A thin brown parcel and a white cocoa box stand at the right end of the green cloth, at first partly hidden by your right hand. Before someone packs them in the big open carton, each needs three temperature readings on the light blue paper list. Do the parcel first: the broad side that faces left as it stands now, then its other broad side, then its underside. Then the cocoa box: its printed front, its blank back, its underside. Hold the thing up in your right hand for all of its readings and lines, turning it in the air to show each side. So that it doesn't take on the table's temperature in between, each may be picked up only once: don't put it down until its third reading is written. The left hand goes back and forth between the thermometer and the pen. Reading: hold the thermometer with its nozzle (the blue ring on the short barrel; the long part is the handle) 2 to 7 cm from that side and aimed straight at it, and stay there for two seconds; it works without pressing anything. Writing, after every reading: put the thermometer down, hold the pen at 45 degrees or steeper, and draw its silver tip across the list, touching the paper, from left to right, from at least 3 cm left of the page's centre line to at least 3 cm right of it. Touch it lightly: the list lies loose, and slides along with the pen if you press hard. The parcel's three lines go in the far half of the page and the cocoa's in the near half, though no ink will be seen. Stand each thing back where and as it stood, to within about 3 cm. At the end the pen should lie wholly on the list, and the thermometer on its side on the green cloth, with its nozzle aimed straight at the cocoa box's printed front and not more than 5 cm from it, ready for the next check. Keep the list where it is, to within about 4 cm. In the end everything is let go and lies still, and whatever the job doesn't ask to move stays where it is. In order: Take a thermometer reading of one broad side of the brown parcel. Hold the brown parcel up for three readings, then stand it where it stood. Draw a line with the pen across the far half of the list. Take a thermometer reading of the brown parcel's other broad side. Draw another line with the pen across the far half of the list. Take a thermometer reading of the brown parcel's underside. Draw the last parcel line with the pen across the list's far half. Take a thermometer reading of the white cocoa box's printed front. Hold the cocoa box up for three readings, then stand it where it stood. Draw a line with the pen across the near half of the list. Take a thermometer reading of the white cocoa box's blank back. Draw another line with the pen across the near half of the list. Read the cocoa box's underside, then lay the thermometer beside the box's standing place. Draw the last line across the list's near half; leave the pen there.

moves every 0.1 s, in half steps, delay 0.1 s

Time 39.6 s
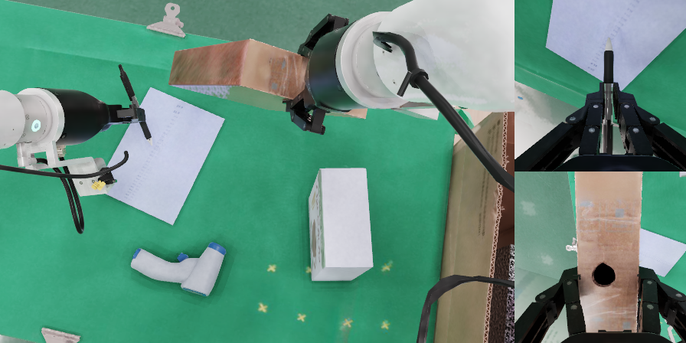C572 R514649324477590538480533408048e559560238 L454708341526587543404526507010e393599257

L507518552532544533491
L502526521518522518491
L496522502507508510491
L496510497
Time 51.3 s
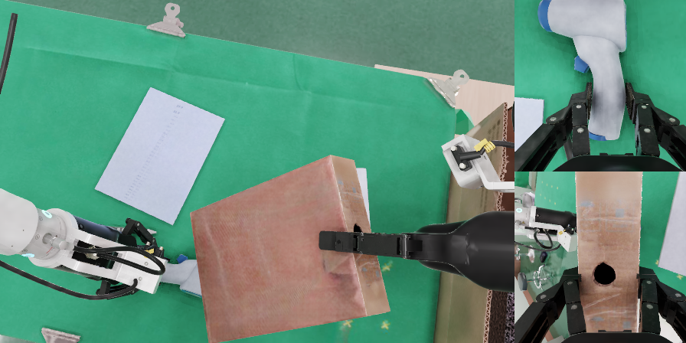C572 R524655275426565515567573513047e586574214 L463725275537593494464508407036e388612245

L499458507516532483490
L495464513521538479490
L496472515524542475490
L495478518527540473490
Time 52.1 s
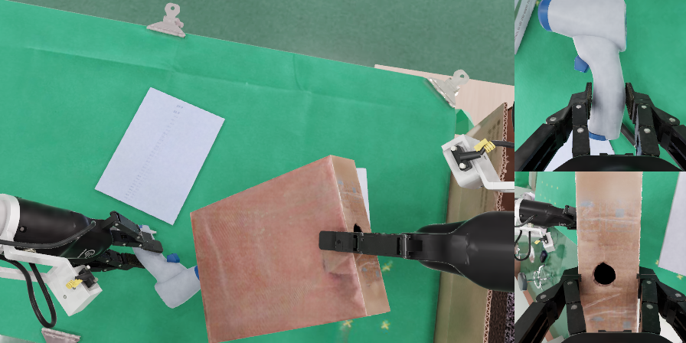C572 R524655275426565515567573513047e586574214 L461714281561579497429553454036e380611240

L503476516522526481490
L504478513515516486490
L509480509508508489490
L506488504504504494490
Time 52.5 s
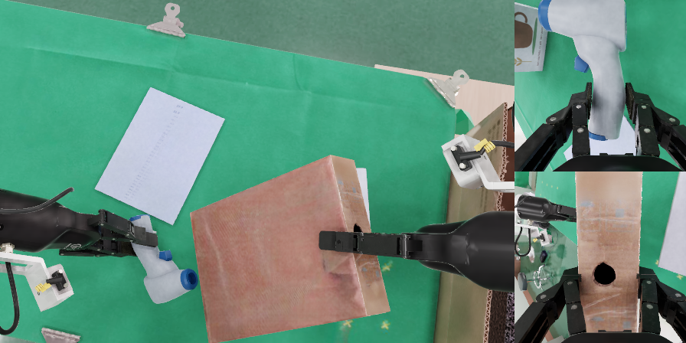C572 R524655275426565515567573513047e586574214 L461711284569572497429566476036e383612242

L504494505
L506492504
L505492502
L504494503
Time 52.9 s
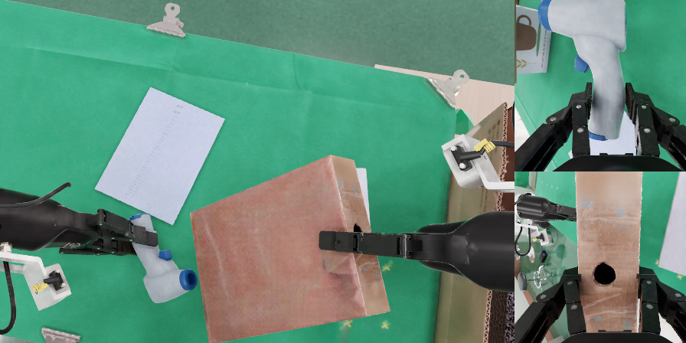C572 R524655275426565515567573513047e586574214 L461710284570571497430568477036e385612243

L501496502
L502496504
L504494503
L504494503
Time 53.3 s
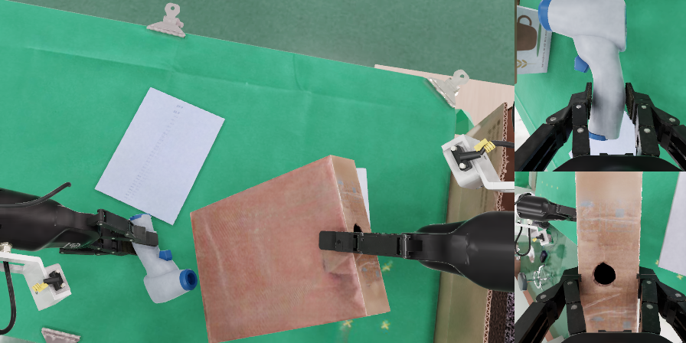C572 R524655275426565515567573513047e586574214 L461710284570571497430568477036e385612243

L503496501
hold
L501496502
L502494504
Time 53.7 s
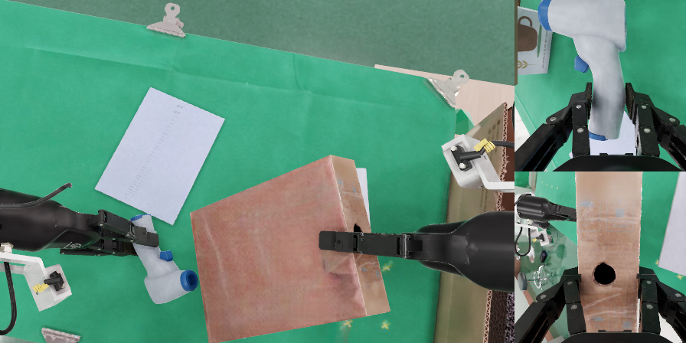C572 R524655275426565515567573513047e586574214 L461710284570571497430568477036e385612243

L500496504
L500496504
L502496504
L504494503
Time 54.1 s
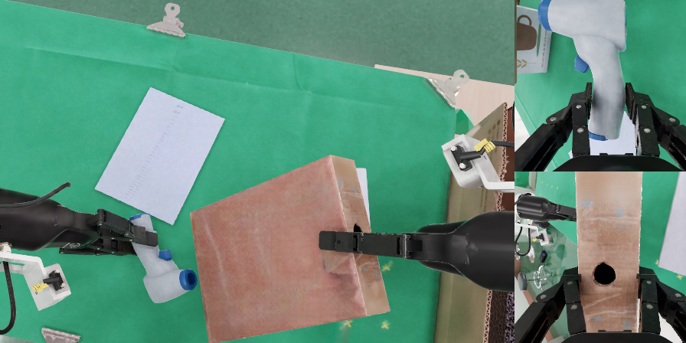C572 R524655275426565515567573513047e586574214 L461710284570571497430568477036e384612243

L504494503
L503494501
L504494500
L503496501
L502496504
L502496504
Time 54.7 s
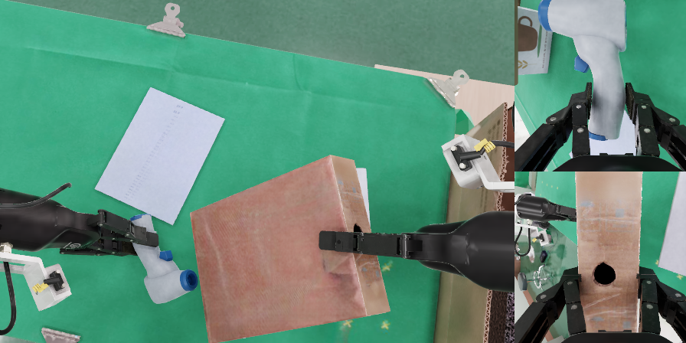C572 R524655275426565515567573513047e586574214 L461710284570571497430568477036e384612243

L502496504
L502496504
L504494503
L505494502
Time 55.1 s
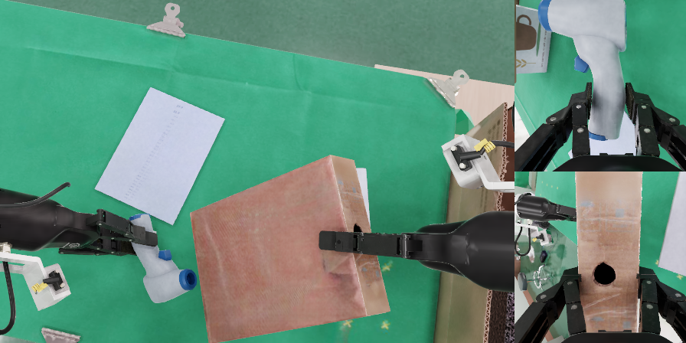C572 R524655275426565515567573513047e586574214 L461710284570571497430568477036e384612243

L505494502
L504494503
L504496503
L504496503
L504496503
L502496504
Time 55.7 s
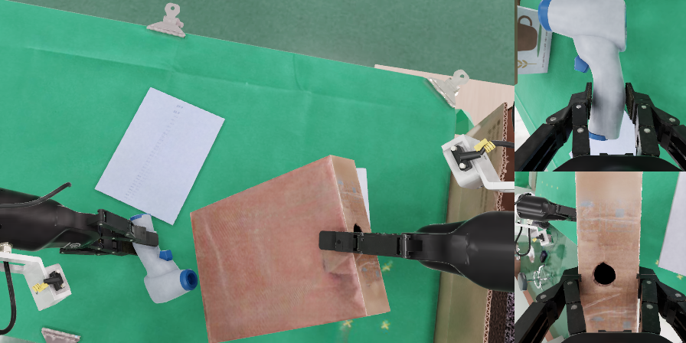C572 R524655275426565515567573513047e586574214 L461710284570571497430568477036e385612243

L502496504
L503496501
L504496500
L503496501
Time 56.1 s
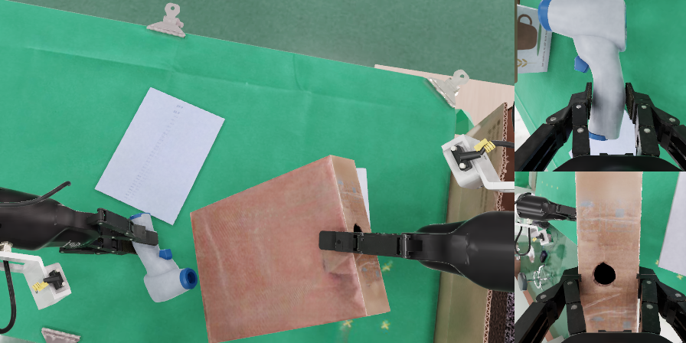C572 R524655275426565515567573513047e586574214 L461710284570571497430568477036e385612243

L502496499
L502496499
hold
hold
